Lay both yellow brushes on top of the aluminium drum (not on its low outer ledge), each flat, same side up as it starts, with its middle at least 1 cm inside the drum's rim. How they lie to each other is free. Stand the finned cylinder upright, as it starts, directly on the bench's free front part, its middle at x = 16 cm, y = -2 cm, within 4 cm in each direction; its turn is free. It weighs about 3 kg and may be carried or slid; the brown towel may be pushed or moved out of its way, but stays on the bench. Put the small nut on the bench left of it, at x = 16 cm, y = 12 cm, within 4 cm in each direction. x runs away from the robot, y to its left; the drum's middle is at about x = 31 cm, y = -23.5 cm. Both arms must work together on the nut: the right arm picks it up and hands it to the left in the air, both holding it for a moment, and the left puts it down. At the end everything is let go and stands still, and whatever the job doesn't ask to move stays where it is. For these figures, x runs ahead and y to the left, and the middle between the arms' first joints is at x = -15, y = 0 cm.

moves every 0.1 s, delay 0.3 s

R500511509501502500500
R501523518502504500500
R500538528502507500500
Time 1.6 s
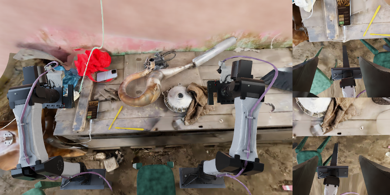C559 R578673349500588548600499502087 L402671347501588548600501497087

R499545532502510500500
R500549534503512500500
R501552535502513501500
R502555535501514501500
R502556535500514501500
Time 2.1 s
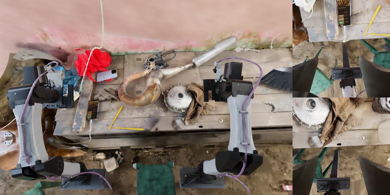C559 R579685361502585553600499498087 L402671347501588548600501497087

R501547528500512501500
R501538521500511500500
R501521511500508500500
R501510504500506500500
R501503501500504500500
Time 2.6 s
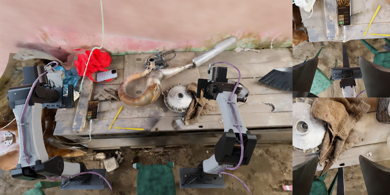C559 R579706376509582556599500485087 L402672347501588548600501497087

R500502501
R500502501
R500502501
R500502501
R499502501
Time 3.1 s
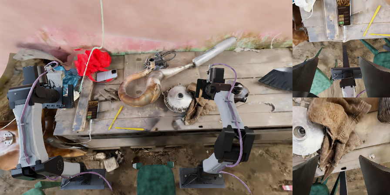C559 R580710378511583555598500481087 L402672347501588548600501497087

R500502500
hold
hold
hold
hold
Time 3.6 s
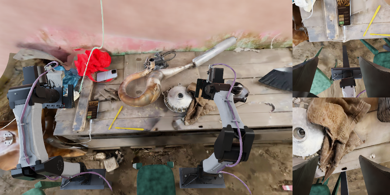C559 R580710378512583555598500479087 L402672347501588548600501497087

R505514507
R509527514
R513544517
R515552516
R512548511
R507541505
R503532503
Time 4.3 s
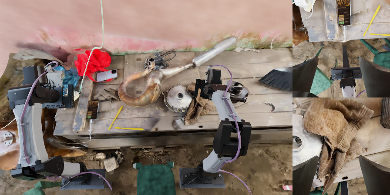C559 R581720384513581557598500478087 L402672347501588548600501497087

R502528503
R502518501
R502511498
R501509497
R501509497
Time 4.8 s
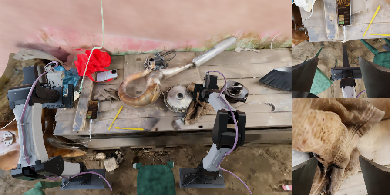C559 R584735388513582556598499478087 L402672347501588548600501497087

R501508497
R501509497
R501508497
R500508496
R496505497
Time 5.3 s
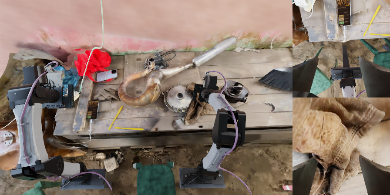C559 R584735388514581557598499478087 L402672347501588548600501497087

R495503497
R496502497
R497502497
R497502498
R496502498
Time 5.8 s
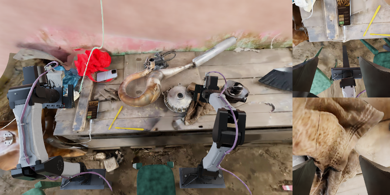C559 R585737388514582556598498479087 L402672347501588548600501497087

R497502498
R498501498
R498501498499500501460
R498501498499500501460
R496501499500500501460
R496505499499500501460
R499506497498501500460
R502506497498501499463
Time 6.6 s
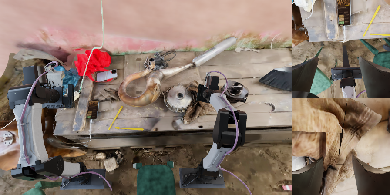C559 R585736388513581557598499479051 L402672347501588548600501497087

R502506497498501498464
R502506497498501498464
R509495502498501498490
R515483508498501498490
R523474525499502498490
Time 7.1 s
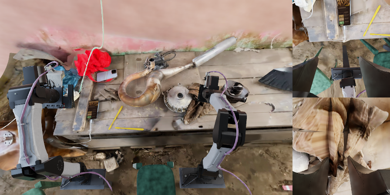C559 R584735388511581557598501480037 L402672347501588548600501497087

R532467541502502496466
R538469558506503494466
R541471570509504493466
R541478570510504492490
R536485559508503493490
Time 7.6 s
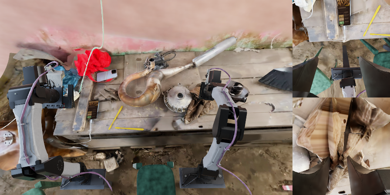C559 R586734391505587548598505481035 L402672347501588548600501497087

R531491547507502493490
R528496540507502493490
R523496526505502493490
R518495515504502494490
R515495510503501494490
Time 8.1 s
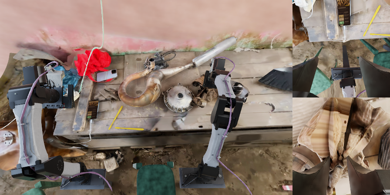C559 R596734412508585552597505478034 L402672347501588548600501497087

R515495509503501494490
R515495509503502494490
R515495508503502494490
R515495508503502494490
R515495508503501493490
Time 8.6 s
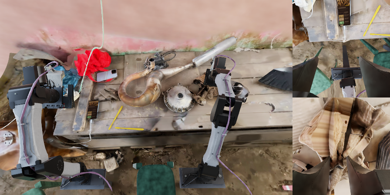C559 R597734415508584553597505478033 L402672347501588548600501497087

R514495508503501494490
R514495508502501494490
R514495507502502494490
R513495507502502494490
R513495506502502495490
R513495506502502495490
R512495504502502495490
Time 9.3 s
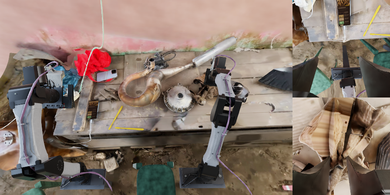C559 R597734416508584554598504478033 L402672347501588548600501497087

R511495504502502495490
R511495504502502495490
R510495503501502495490
R509495502501502496490
R507495501501501497490
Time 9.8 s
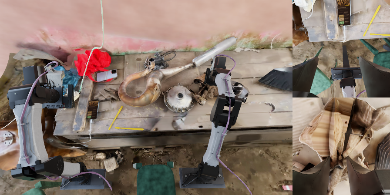C559 R598734417509584554598504478033 L402672347501588548600501497087

R505495501
R503495501
R500494501
R498494501
R497494502
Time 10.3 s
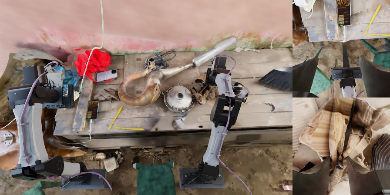C559 R601735417513583554597500477033 L402672347501588548600501497087

R497495502
R497494502
R490494498500499504540
R484493494499498507540
R484492494499498507540
R486492495499499506518
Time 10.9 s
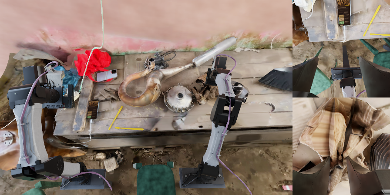C559 R601735417514583554597499477035 L402672347501588548600501497087

R488489497500499505513
R489487499501499504505
R490473496502499504500
R492459492503499504500
R491438486504498503500
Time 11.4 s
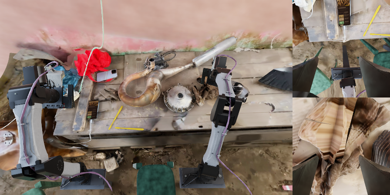C559 R600734415512585551597500477086 L402672347501588548600501497087

R490418483506497503500
R472420477508489501500
R455434471509481500500
R439462459504475500500
R426486457499470500500
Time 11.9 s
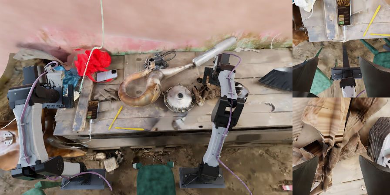C559 R599723408510588546597501477086 L402672347501588548600501497087

R422500455497469500500
R425502454497469500500
R428497453498470500500
R429494453499470500500
R428495454500470500500
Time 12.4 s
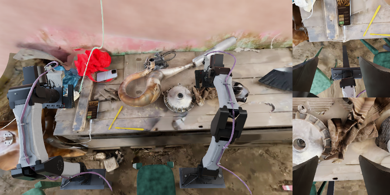C559 R579712394500587550600497506086 L402672347501588548600501497087

R428498453499470500500
R429502454498471500500
R430504454497471500500
R430507455496472500492
R430509455495473500492
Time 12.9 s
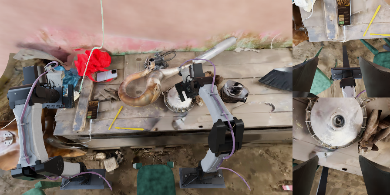C559 R552711378486588545590493542086 L402672347501588548600501497087

R431512456495473500488
R432515457494474500492
R432521460493475499487
R431526464492475498491
R430525468493475499485
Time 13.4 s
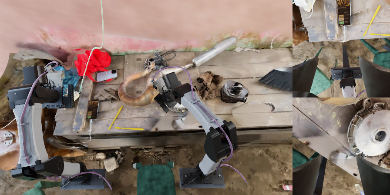C559 R523712365474590536569491572074 L402672347501588548600501497087

R429519471494476500490
R428517471494476501485
R428518470494475500490
R432522469493475500488
R436525471493476500494
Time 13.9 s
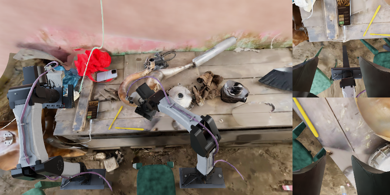C559 R495722355470593522542493590052 L402672347501588548600501497087

R449527476493480500500
R461528481494483501500
R477518484495489501500
R487508486495493502500
R490500487496495503500
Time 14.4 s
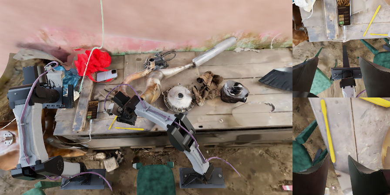C559 R470732349469594509516496599039 L402672347501588548600501497087

R491498487496496503500
R492499487496496502500
R492500487496496502500
R494501488496497502500
R497502491497498501500
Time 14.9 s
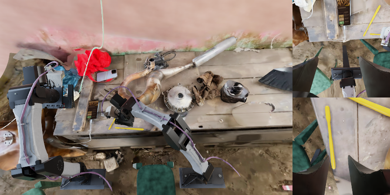C559 R468735348469595507511497599039 L402672347501588548600501497087

R500502495
R501503497
R502503498
R502502499
R502503499
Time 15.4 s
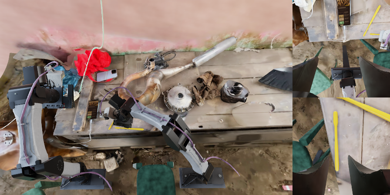C559 R465735346466594503508500600039 L402672347501588548600501497087

R502503499
R502503499
R502502499
R502501500
hold
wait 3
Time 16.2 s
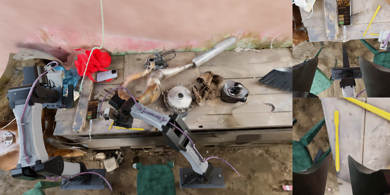C559 R466735345466594502508500600039 L402672347501588548600501497087

R500510499500501500491
R500521497500501500491
R500524496500501499493
R500521496
R499516498
R501516499
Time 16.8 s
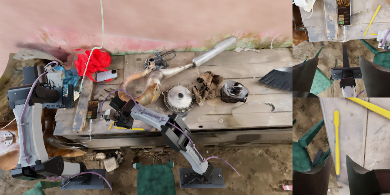C559 R466740345466594502507500600031 L402672347501588548600501497087

R501515500
R500514501
R500511501
R500507501
R500505501
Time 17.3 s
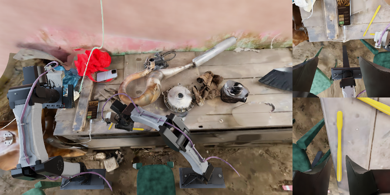C559 R466745344466594502507500600029 L402672347501588548600501497087

R500504501
R500504501
R500504501
R500504501
R500503501
R500502501
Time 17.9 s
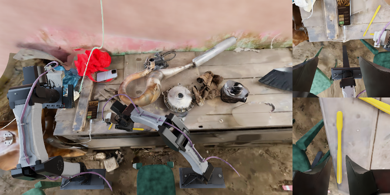C559 R466746344466594502507501600029 L402672347501588548600501497087

R501502501
hold
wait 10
R500502500500500500471
R500502500500500500471
R501502497498500500488
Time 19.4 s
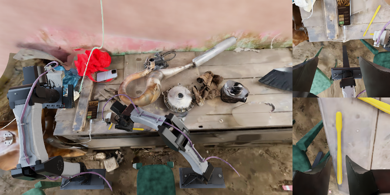C559 R465747344467594502508501600029 L402672347501588548600501497087

R501501497498500500490
R501501497498500500490
R501501497498500500490
R501501497
R501501497
R501486497
R501470497
R509449500499504501490
R512430506502509505490
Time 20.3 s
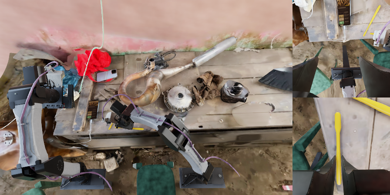C559 R465747345467594504509499600011 L402672347501588548600501497087

R530430511504518507490
R545429518508526510490
R562439519508532509490
R569454516506535506490
R571465512504535504490
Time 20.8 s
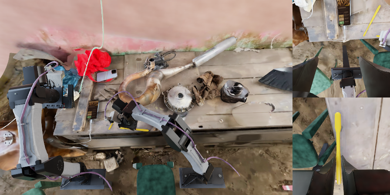C559 R475738342474597500518504598011 L402672347501588548600501497087

R571468510505535504490
R569467514506534504490
R569466518507534504490
R566470528507533504490
R565475533506531503490
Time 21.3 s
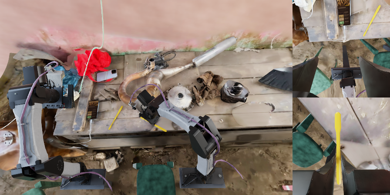C559 R505729346477596514558502582011 L402672347501588548600501497087

R558480542505528502490
R552482548505524502490
R543484558505521502490
R539485565505519501490
R537486566505518501490
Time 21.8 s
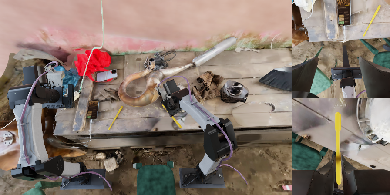C559 R532725359485596525586501550011 L402672347501588548600501497087

R537485567506518501490
R537484567507518501490
R537483567507518500490
R530490552506515500490
R523497538506512500490
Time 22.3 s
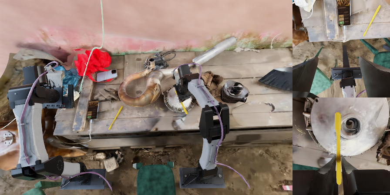C559 R549728384492596527597501526011 L402672347501588548600501497087

R513499519505507500490
R507498511506504500490
R504494509507503500490
R504496501504502500490
R505495500503502500490
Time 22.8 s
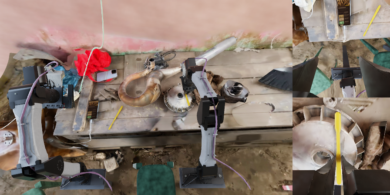C559 R558734399496596528599500511011 L402672347501588548600501497087

R505495499
R505495499
R504495499
R505495499
R505495499
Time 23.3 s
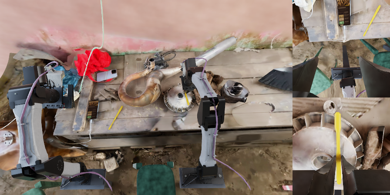C559 R558734401496595532599500511011 L402672347501588548600501497087

R504495499
R504495499
R502494499501501500518
R500493500500500500518
R500491500500500500515
R501490500
R502475497
R503459494
R487455483507501501500
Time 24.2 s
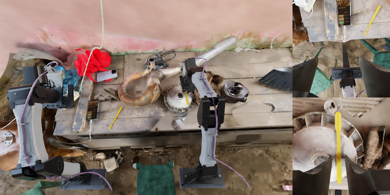C559 R558734400496595531599501511028 L402672347501588548600501497087

R471454474513502502500
R457458456513503502500
R448457451514504503500
R449463451514506503500
R453470450513508503500
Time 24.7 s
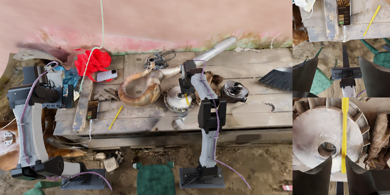C559 R553731391496596528599501510028 L402672347501588548600501497087

R452476454513509503500
R449477459513509504500
R443479468513509505506
R441481476513510505506
R438483486513510505509
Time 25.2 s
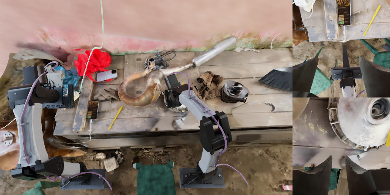C559 R530727370495592538599501511028 L402672347501588548600501497087

R436487494513510505506
R433490504512510505509
R430489509513510506506
R429485511513510507509
R428484510513509507506
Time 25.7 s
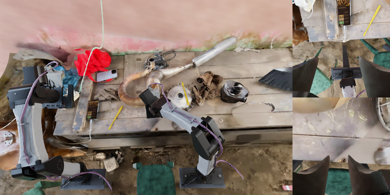C559 R502729358495588546600502508040 L402672347501588548600501497087

R428484510512508507509
R428485508512508506506
R432489509512507506508
R434492510512507507505
R450496511510507507500
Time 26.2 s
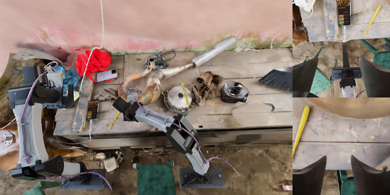C559 R472734358495584554600503504053 L402672347501588548600501497087

R462499512509506507500
R480490511508505505500
R490480510507504505500
R494473508506503505500
R494471507505502505500
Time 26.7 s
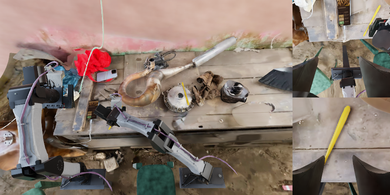C559 R450743359496580560600505500059 L402672347501588548600501497087

R494471506505502505500
R494472506505502505500
R496477505504501504500
R497481503503501503500
R498483502502500502500
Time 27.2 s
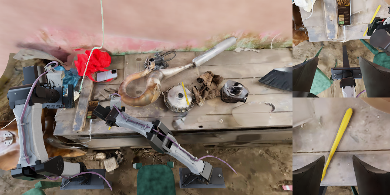C559 R449743361496579562600506498059 L402672347501588548600501497087

R498484501502500502500
R498488500
R498490500
R499492500
R499494500
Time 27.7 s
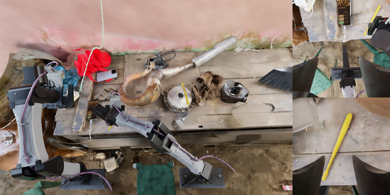C559 R449740362496577564600508497059 L402672347501588548600501497087

R500498500
hold
R500502500
R501502500
R500502500
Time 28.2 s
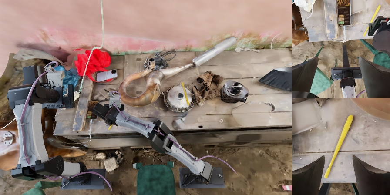C559 R448737362495576564600509497059 L402672347501588548600501497087

R500502500
R500502500
R500503500
R501503500
R501503500
R501503499
R500506504500501500491
R499509508501502499491
R498512512502503499486
R499520515502504498491
R504533512500504496491
R506538509499504495500
R506536507499503496500
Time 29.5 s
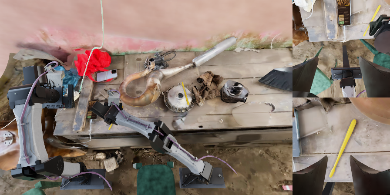C559 R446733364492574567599513497045 L402672347501588548600501497087

R505532507499503497500
R506532506499503497500
R508536504498503496500
R510537503498503495500
R512537502497503494500
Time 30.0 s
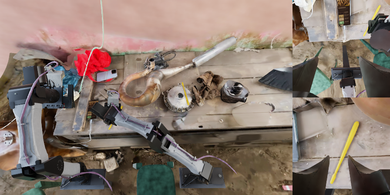C559 R445737365493573568599513496039 L402672347501588548600501497087

R511534502497502495500
R510532502497502495500
R511531502497502495500
R510529502497502495500
R510526502497502495500
